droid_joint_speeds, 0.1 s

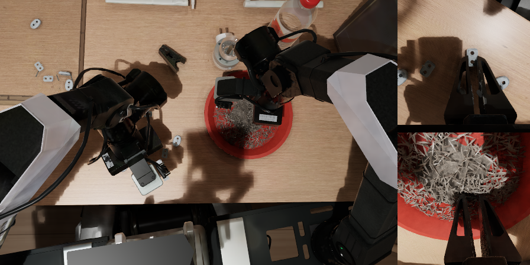R joints 22 113 -57 28 -1 -55, 271 -224 28, -3 1 -100, 97 -24 -3, 11. L joints -49 135 -85 44 -21 109, 178 16 22, -46 -19 -87, -39 92 0, 8. Camera 149 -19 850, 10 -9 -99, -14 -99 8

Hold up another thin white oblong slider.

[-0.03, 0.03, -0.62, 0.84, 0.25, 0.38, 0.94, 0.06, -0.30, 0.42, -0.40, -0.11, -0.61, 0.97]
